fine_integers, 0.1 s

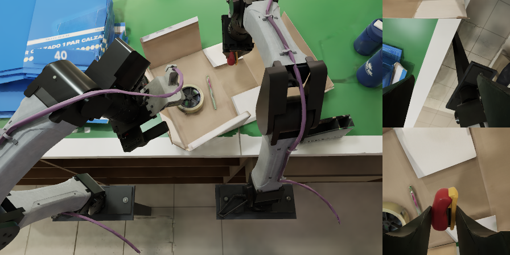R 417 -171 107, 32 2 -95, 2 -100 -2, 30. L 151 77 215, 14 -34 -93, -92 -39 1, 83. Camera -50 -43 796, 32 0 -95, -1 -100 0
41697,-17077,10741,-30797,-269,-5128,3025,15121,7726,21491,24115,-15980,4557,8346

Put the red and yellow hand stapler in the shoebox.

40750,-14592,11241,-30862,144,-5512,911,15114,7733,21499,24116,-16004,4556,8428
